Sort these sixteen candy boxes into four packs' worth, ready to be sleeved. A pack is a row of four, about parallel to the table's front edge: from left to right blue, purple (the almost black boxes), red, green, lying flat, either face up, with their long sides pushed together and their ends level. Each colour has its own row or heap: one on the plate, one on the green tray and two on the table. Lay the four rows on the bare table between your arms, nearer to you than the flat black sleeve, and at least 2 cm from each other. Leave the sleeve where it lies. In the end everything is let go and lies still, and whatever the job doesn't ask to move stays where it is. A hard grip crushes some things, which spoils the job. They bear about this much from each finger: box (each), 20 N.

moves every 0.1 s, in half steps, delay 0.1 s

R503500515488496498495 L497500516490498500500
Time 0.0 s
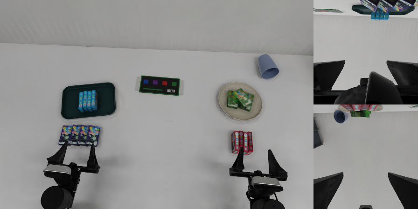C562 R584678307508487599400499508088 L436685313511499599401504511088

R503502531478492498495 L496500530480496499500
R503498551474484497490 L491492549477496500500
R503498564473482496490 L487492561477494500500
R503502569471482495490 L489498568474496500500
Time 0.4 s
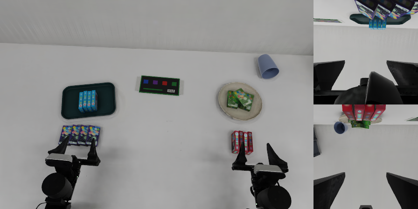C562 R586682316502508600400501502077 L434688322508517598400504507088

R505502571471482495490 L490500569474496500500
R506508569471482495493 L490504569474496500500
R507514567468482495500 L490508566473496499500
R506520566467482494500 L488514565470494499500
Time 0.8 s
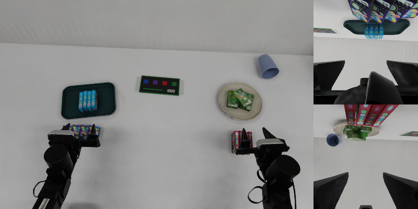C562 R588684330493529595400502492068 L432690335505536593400505503088

R507522565467484494500 L490520564467494499500
R507524565464484494500 L487524564467494499500
R508526563464484494500 L485524563467494499500
R508528563464482494500 L487526561467494499500
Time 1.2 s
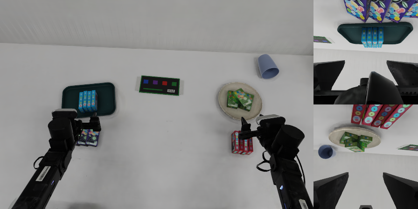C562 R590688343486551585402502482068 L431693348503555584400505500088

R507532562463482495500 L487528561466492501500
R506534559464482497500 L485530560466492501500
R505534558463482498500 L485532557466492501500
R502536558461482497500 L485532550466492501500
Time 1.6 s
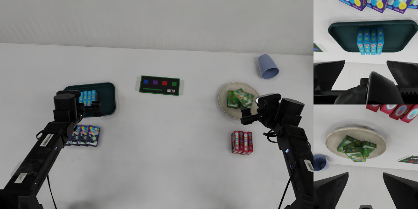C562 R593693357480569570404499472068 L430698360500571571400505496088

R500536554463484495500 L486532540466492501500
R497530529474488497500 L488522521476494501500
R501528521477490497500 L490520512479496501500
R503522528478490498500 L492516514482496501500
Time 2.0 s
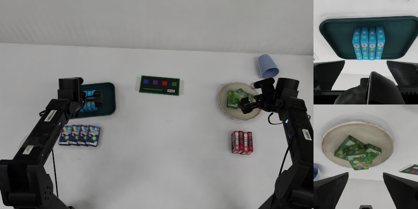C562 R594697365476580555406496466068 L428701366498581558400503493088

R502526530478490498500 L493516512482494501500
R498526519480492499500 L492514507483494502500
R497522513483492499500 L493514505486496502500
R497520510486494499500 L496512505487496500500
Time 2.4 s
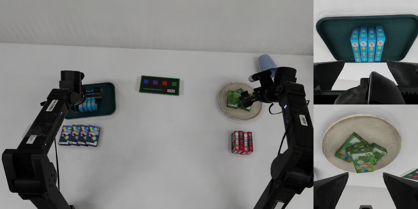C562 R595699371475586545408493462068 L428703369497586551400502491088

R495520509487494500500 L496512505487496500500
R495520509487494500500 L496512505489498501500
R495520509487494500500 L495512503489498501500
R497520507487494500500 L495512503489498501500
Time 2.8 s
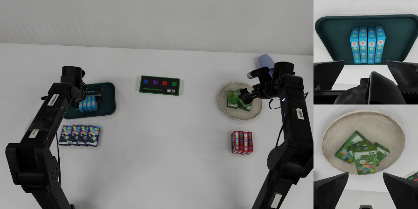C562 R596701373475588539409491460068 L428704370497589545401501490088

R495518503490496500500 L496510502492498501500
R496516499493496499500 L496508499
R494512501 L496506499
R494510501 L496506502
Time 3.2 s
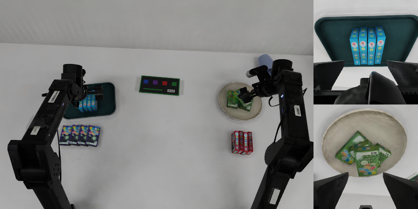C562 R596702374475590536409491459068 L428704370497590543401501490088

R494512498 L496506502
R494512498 L497506500
R494510501
R496508502
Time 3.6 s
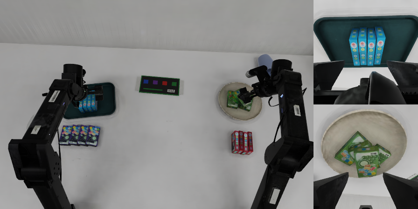C562 R596703374474590535409490459068 L427705370496591542401501489088

R498506499
hold
hold
hold
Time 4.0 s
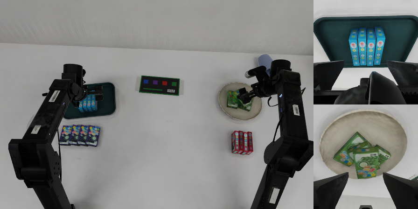C562 R595704374474590535409490459068 L427705370496591542401501489088

hold
R497510500 L498518499
R494520501500498500500 L497538497
R496520502 L498548496
R499514504 L500546500
R501506506 L500536503
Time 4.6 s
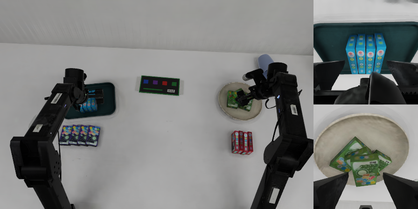C562 R595709373474591533410489458068 L427712369496591541401500489088

R501500506 L500532503
R502496504504500501495 L500522503
R500492503504500501495 L502516501
R500490503503500500490 L500508500500500500495
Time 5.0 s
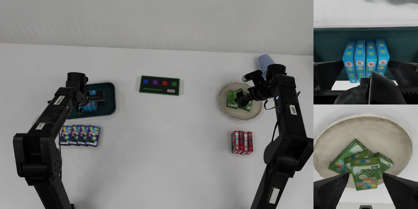C562 R595710373474591533410489458064 L427717370496591542401501489088

R500490503503500500490 L501506498500500500495
R500492503502500501490 L501504498500500500490
R500494503502500501490 L501504498500500500490
R500490500502500501490 L501504498500500500490
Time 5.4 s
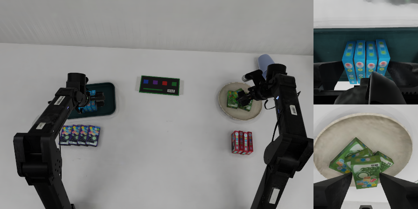C562 R595709374473590534410490458049 L427717370496591542401501489076

R501488498500500500490 L501504498500500500490
R501472496500500500490 L500496500500500500490
R501458496500500500495 L500490500500500500490
R475468490500504500495 L501472498500500500490
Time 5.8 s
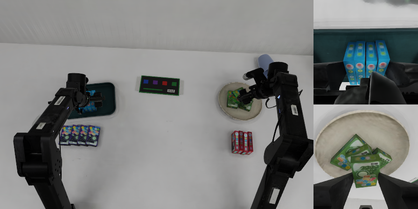C562 R595704374474590535410490458046 L427717369496591542401500489062

R447486486499508502495 L501456496500500500490
R428498488499510502505 L501442480500502500490
R427498492500512500500 L500438462502504501495
R434498493501516498500 L500446446502506501495
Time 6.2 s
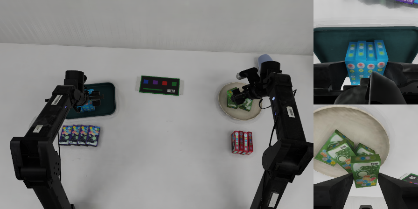C562 R582703370474590535409489461046 L427709366496591541401500489061

R437500493501518498500 L500458436500508500495
R435502494503518500500 L501468432498510499505
R435502494502518501500 L501470432500510500500
R435502494502518501500 L504476431501510498500
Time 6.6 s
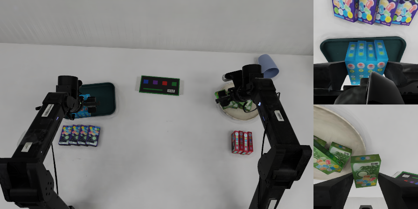C562 R569703368477590536406488469046 L426702353496591541400499492061

R437504493501518498500 L502480430501508498500
R437506493501518498500 L502484430501508498500
R437506493501518498500 L502486430501510498500
R438506494503518500500 L504490428501510498500
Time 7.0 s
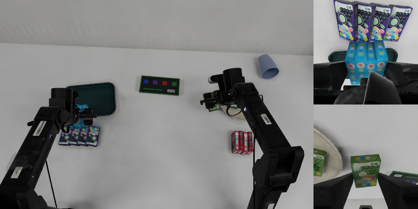C562 R556705365480590537403488477046 L426700340498591541400499496061

R438506494503518500500 L504494428501510498500
R437508495503518500500 L504500428500510497500
R435508494503518500500 L504502428500508497500
R437512493503518500500 L504506428501508498500
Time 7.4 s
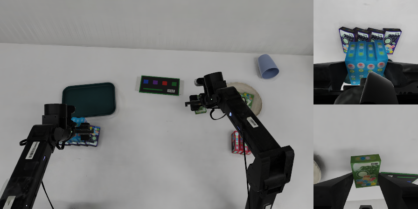C562 R542706363483590540402488485046 L426700326500591541400500500061

R439518492501518498500 L504510428501510498500
R445522494500518497500 L504516431501510498500
R454520496500518497500 L505518437501510498500
R475510503501514498500 L504510460501508498500
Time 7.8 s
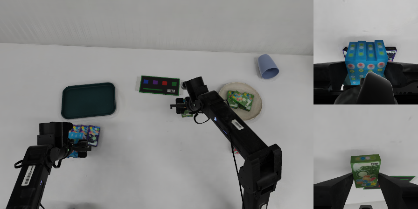C562 R530709360486590540401488493046 L425704312501591541400499504061

R486506504504512498500 L505510468501508498500
R491508505503512497500 L505514468501506498500
R485510503503510497500 L505516468501506498500
R487510503501508498500 L506512474503506497500
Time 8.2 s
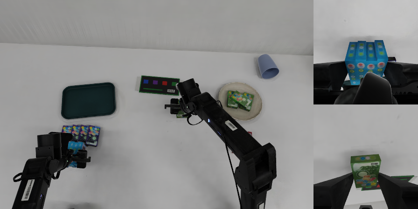C562 R527710360487590541401487497046 L425707306502592540400499506061

R493506505503508497500 L505510481503506497500
R498506506503508497500 L506508487503506497500
R496506505503508497500 L506508489504506498500
R496506505503508497500 L506506492504506498500
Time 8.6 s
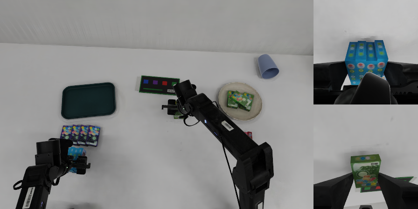C562 R525711359488590541401487500046 L425710302503592540400500508061

R496506505503506497500 L505506494
R497506507503506497500 L505506494
R499504507503506497500 L505502497
R501504506503504497500 L504498501
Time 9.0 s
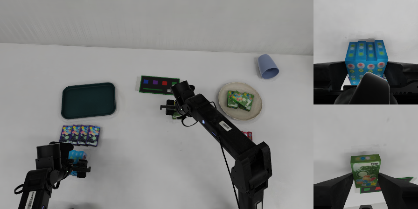C562 R524711359489590542401487502046 L425712300503592540400499509061

R503502505 L505496504
R503502505 L506494502
R503504505 L506494502
R503504505 L506496502
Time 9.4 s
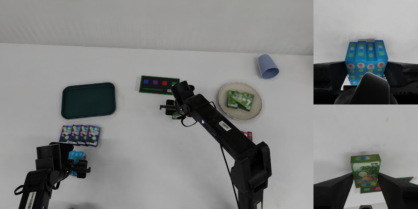C562 R524711359490590542401488502046 L425712301503591541400500509061

R502502504 L504496501
L503498503
hold
hold
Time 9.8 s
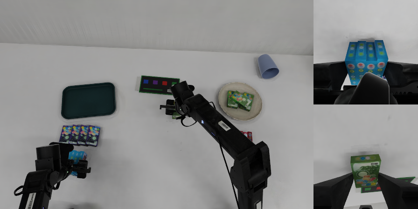C562 R524712360491590542401489503046 L426711301504591541401500510061

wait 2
R500514500 L500512500
R497526500 L500522500
R500532500 L500526500
R500528500 L499524502
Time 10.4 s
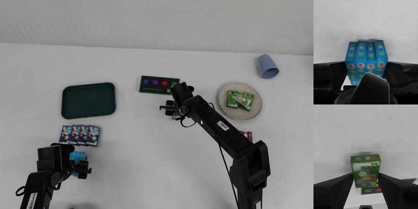C562 R524715360491590542401489503046 L426715301505591541401500510061

R500520500 L499518502
R500514500 L499512502
R500508500500502500514 L500506503500500500514
R500504500498502499513 L499502502500500500513
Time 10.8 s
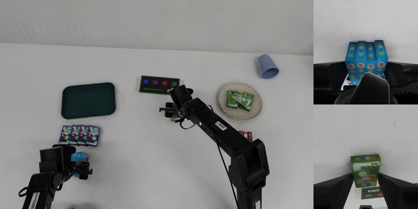C562 R524718360491590543401489503050 L426717301505591542401500510065

R501504498498500499508 L500502500500500500508
R501504498
R503498497 L500496497
R503492497 L500490497
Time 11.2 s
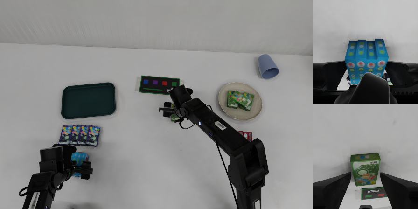C562 R524718360492590543401489504057 L426717301505591542401500511072

R501476498 L500472497
R502458501 L498458499
R517454488495492493531 L500450497
R534456474489484486531 L499450494
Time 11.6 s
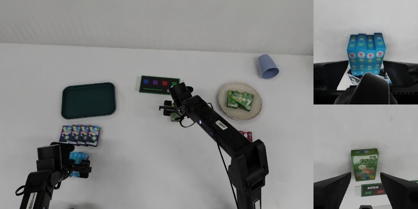C562 R524713360492591541401490503070 L426710302505590542401500511072

R548464466482476481518 L505468504495510503515
R553470463480472476500 L510486513495522506515
R553476460479470478500 L514496521494530508508
R553476460480470476500 L514496524494534511500
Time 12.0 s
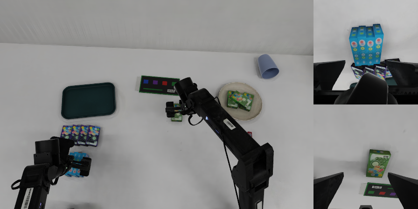C562 R533708354499595530401503488087 L427706304507592539402498522087

R555476460480470476500 L514498527496538512500
R555478460479470475500 L514498527498538512500
R558480460479470475500 L513498528498538512500
R558482460479470475500 L513500528497538510500
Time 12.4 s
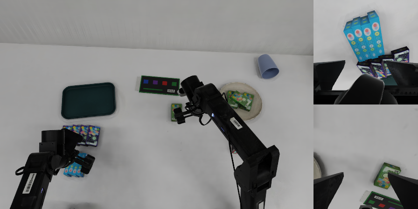C562 R543704348509598519406515469087 L430706309509593535411493544087

R558484460479470475500 L513500528497538510500
R557484458480470476500 L514502527497538510500
R558486460480470476500 L516502525497538510500
R558488460479470475500 L516504525494538511500
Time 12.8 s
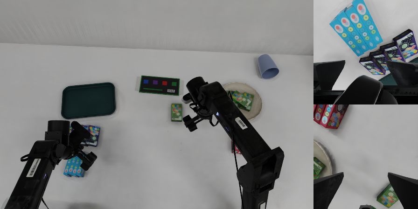C562 R554702340523597509418525448087 L433707315511595529426488567087

R560492458478472477500 L514504527494538511500
R558492457478472477500 L512506523494538511500
R558494457478472477500 L511506522494538511500
R557496458479470475500 L511508522493538512500
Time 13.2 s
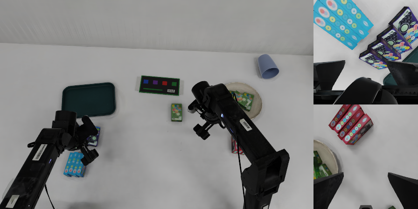C562 R563702334535594503431528434087 L436708320512596525443486581087

R558498460478470477500 L512510520494538513500
R556498463479472478500 L509510518493536512500
R537496473486482486500 L505506509495524509500
R530498478486482486500 L502506507495524509500
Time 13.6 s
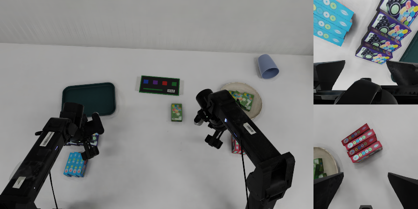C562 R572702328548588499447528420087 L438709325511597521462485591087

R530500475484480485500 L504506508494526508500
R526500480487484487500 L502508504494522508500
R521500484487482487500 L502506501494524508500
R520500485486482486500 L502506501494526508500
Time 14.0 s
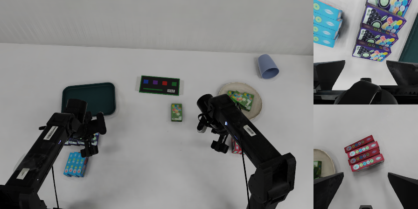C562 R576703326556583498458526413087 L439710327510598518477485596087

R518500484486482486500 L502506501494524508500
R515500484484480485500 L501506498492524509500
R514500486483478483500 L500506497492528509500
R512498489486482486500 L498506496492524509500
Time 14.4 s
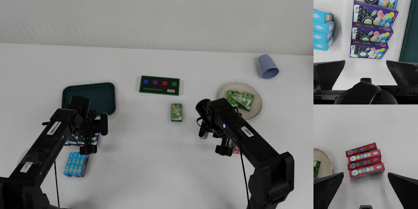C562 R579704324564577499472522407087 L440710329508598515493485599087

R510500490484482485500 L498506496492524509500
R510504488484480482500 L500506497492528509500
R506504489487486487500 L499506494494520508500
R503500493491494495500 L498504493495508503500
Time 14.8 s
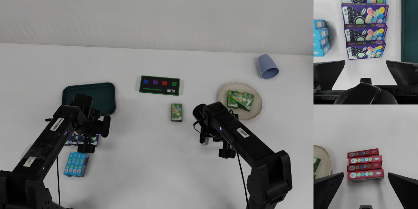C562 R581705323571571501484518403087 L440711330506599513509487599087

R502498494 L496502492
R503498493 L496502492
R503498493 L496502492
R503498493 L496502492
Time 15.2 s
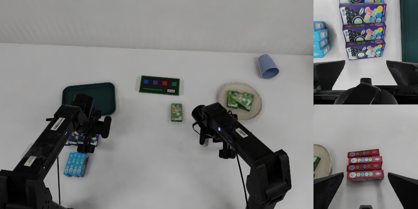C562 R581705323571570501485517403087 L440711329506599512509487599087

R503498493 L497502495
R502498494 L498502496
hold
hold
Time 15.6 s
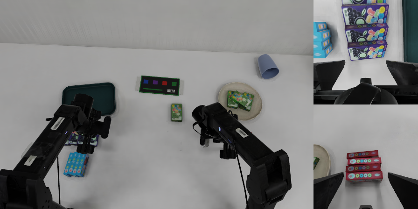C562 R581705322571570500485516402087 L440711329505599511509489599087

hold
hold
R502510504
R505522507
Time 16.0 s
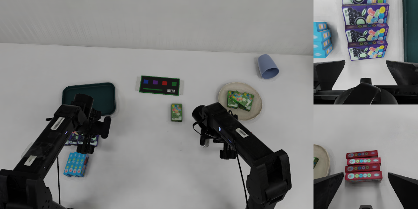C562 R581705322571570500485515402087 L440711329505599511509489599087

R506520515
R502514522
R501510521
R500510513500498500500
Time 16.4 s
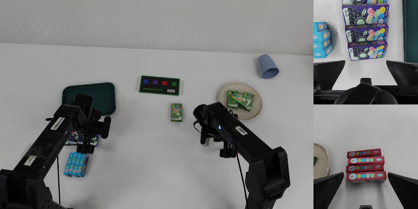C562 R582708325571571499484515402087 L440711329505599511509489599087

R499520507496498499500
R501528506490498500500
R499536504484500500500
R499538502482500503500
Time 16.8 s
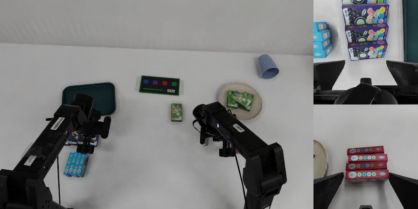C562 R582712325571570496485509402087 L440711329505599511509489599087

R498530499483500505500
R498518499486498502500
R498508499492498501495
R500506497496500499495
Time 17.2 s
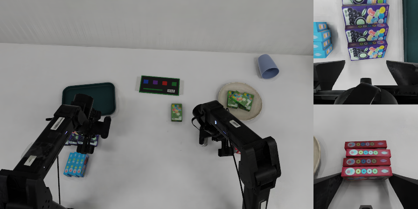C562 R582716325570571490485501401086 L440711329505599511509489599087

R498504499497500500490
R500504500498500499490
R497498500500500500491
R494492501500500500495
